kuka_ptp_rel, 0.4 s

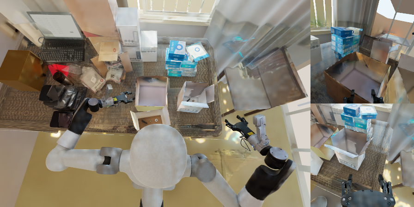R joints -69 43 108 -123 54 59 65, 256 -434 352, 76 30 -58, 37 -93 1, 69. L joints 3 77 5 -109 -68 16 -42, 411 201 214, 44 -83 -34, -85 -51 16, 46. Camera 80 10 1119, 30 2 -95, 7 -100 0

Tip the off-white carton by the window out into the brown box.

L: PTP_REL {A1 -38.93, A2 -13.56, A3 19.24, A4 -4.98, A5 15.84, A6 35.89, A7 -7.31}
L: GRIP(44.9)
